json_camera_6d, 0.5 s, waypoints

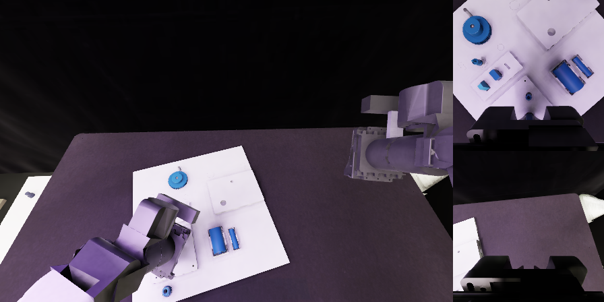R 290 51 442, 9 1 100, 99 7 -9, 21. L -133 263 465, 17 29 94, 90 34 -26, 13. Camera 565, -3 -58 -81
{"right": {"position": [0.290, 0.051, 0.442], "rotation": [0.074, -0.997, 0.007, 0.993, 0.073, -0.091], "gripper": 0.021}, "left": {"position": [-0.133, 0.263, 0.465], "rotation": [0.393, -0.896, 0.205, 0.904, 0.336, -0.263], "gripper": 0.013}}

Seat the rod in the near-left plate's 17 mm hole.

{"right": {"position": [0.290, 0.051, 0.442], "rotation": [0.074, -0.997, 0.007, 0.993, 0.073, -0.091], "gripper": 0.021}, "left": {"position": [-0.135, 0.263, 0.465], "rotation": [0.395, -0.897, 0.200, 0.903, 0.339, -0.264], "gripper": 0.032}}
